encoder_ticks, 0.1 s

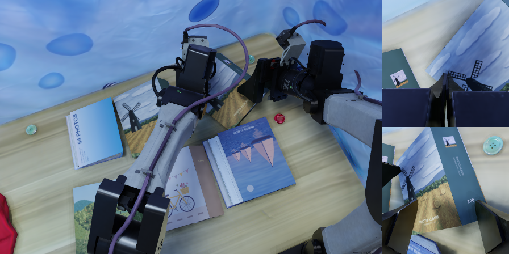R joints -21 105 50 12 -38 4, 417 -274 52, 76 37 -54, 9 -88 -47, 82. L joints -39 140 112 -22 -11 -12, 472 -129 31, 60 -26 -76, -40 -92 -1, 0. Camera 149 -2 762, 30 -11 -95, -38 -93 -1
1813,3244,2619,2182,1616,2099,82,1599,3636,3317,1793,1926,1911,0

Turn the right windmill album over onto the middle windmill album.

1818,3206,2565,2154,1596,2133,82,1609,3660,3328,1823,1910,1898,0
